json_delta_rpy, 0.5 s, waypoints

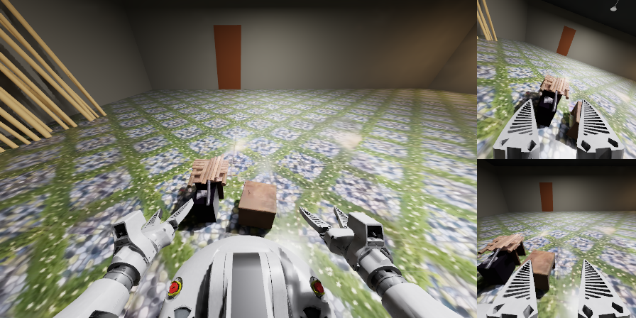R 334 -277 533, 92 -2 -40, -2 -100 0, 119. L 345 265 540, 93 -1 -37, 11 -95 30, 119. Base. Camera 40 24 987, 81 0 -59, 0 -100 0

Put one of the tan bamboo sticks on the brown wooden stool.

{"right": {"position": {"x": 0.1, "y": 0.0, "z": -0.3}}, "left": {"position": {"x": 0.2, "y": -0.1, "z": 0.0}}, "base": {"forward": 25.4, "left": -0.2, "turn_left": 0.0}}
